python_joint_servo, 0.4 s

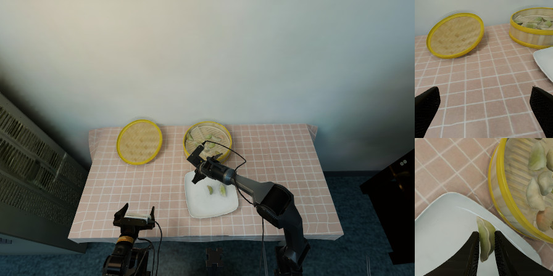R joints 48 115 -85 -17 42 9, 350 38 104, 41 19 -89, 73 -66 19, 16. L joints -5 -1 1 1 25 3, 171 283 139, 92 -5 -38, -10 -99 -11, 99. Camera -90 0 1005, 57 1 -82, -2 -100 -2
right.servo_j([0.840, 2.000, -1.492, -0.291, 0.724, 0.151])
right.gripper.move(0.016)
left.servo_j([-0.093, -0.021, 0.017, 0.015, 0.444, 0.056])
left.gripper.move(0.099)

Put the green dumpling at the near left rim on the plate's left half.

right.servo_j([1.018, 1.977, -1.453, -0.532, 0.872, 0.810])
right.gripper.move(0.012)
